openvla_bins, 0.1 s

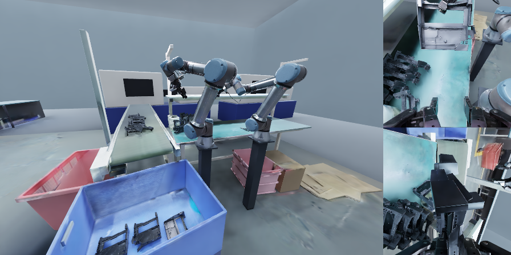R 182 -330 1240, -85 44 30, -53 -67 -51, 17. L -62 -277 1101, 48 72 50, 46 27 -85, 43. Camera 473, 0 -95 -30

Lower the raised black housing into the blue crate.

128 128 128 129 128 128 1 141 116 143 131 129 123 127
